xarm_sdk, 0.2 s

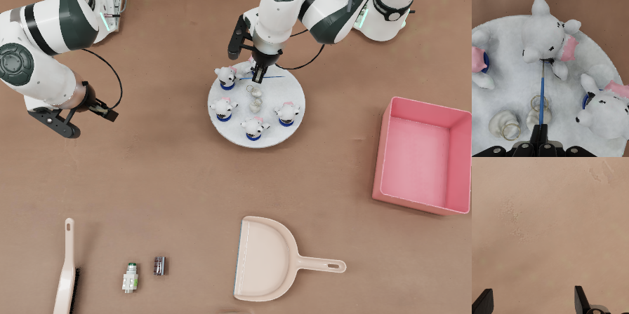R 432 -356 220, -26 0 -97, -52 -85 14, 78. L 304 76 162, -3 -13 -99, -96 29 0, 3. Camera 871 32 1047, -34 -2 -94, 0 100 -2
right.set_servo_cartesian([431.8, -355.8, 219.5, 171.9, 12.9, -33.1])
right.set_gripper_position(740)
left.set_servo_cartesian([303.6, 75.9, 162.4, -179.8, -7.5, -107.0])
left.set_gripper_position(33)

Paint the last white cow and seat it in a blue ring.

right.set_servo_cartesian([431.8, -355.8, 219.5, 171.9, 12.8, -33.2])
right.set_gripper_position(745)
left.set_servo_cartesian([301.7, 74.6, 162.5, -179.8, -7.3, -107.0])
left.set_gripper_position(0)
